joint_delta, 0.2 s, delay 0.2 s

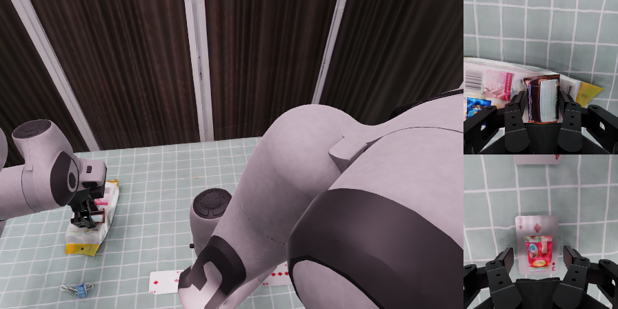R joints 32 10 6 -158 -1 168 82, 300 -7 26, 0 2 -100, -100 -4 0, 62. L joints 7 13 3 -143 -2 155 49, 463 332 61, 0 -1 -100, -99 -13 1, 43. Camera 9 -36 809, 66 -2 -75, -4 -100 -1

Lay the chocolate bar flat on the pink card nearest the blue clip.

R486382503500541381451501 L496460502493506468493484
